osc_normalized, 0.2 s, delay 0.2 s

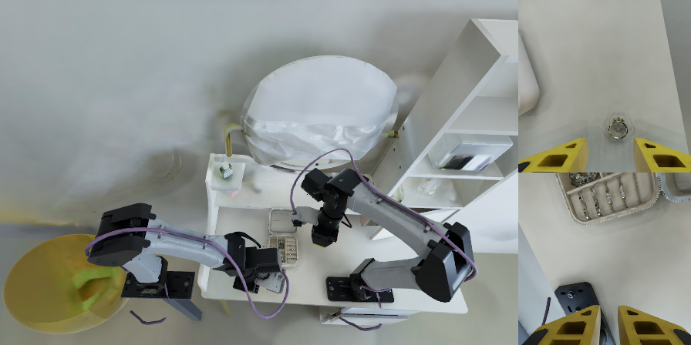R 110 -171 129, -20 9 -98, 93 -29 -22, 11. L 15 10 37, 1 -24 -97, -96 25 -7, 30. Camera -191 19 896, 57 -1 -82, 2 -100 3

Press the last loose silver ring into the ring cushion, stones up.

[-0.004, 0.001, 0.000, 0.001, 0.008, -0.001, 0.74, 0.000, 0.000, 0.000, 0.000, 0.000, 0.000, 0.33]
